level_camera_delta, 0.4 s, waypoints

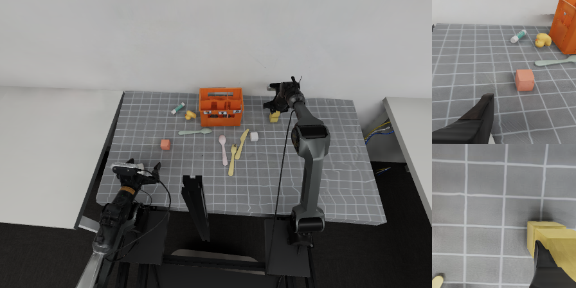R 286 873 664, 0 97 25, 100 -1 2, 27. L -261 796 358, 20 36 91, 98 -7 -18, 100. Camera 941, 0 87 49, 100 -1 0

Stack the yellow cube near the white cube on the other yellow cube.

R502510500501501500473 L500500500
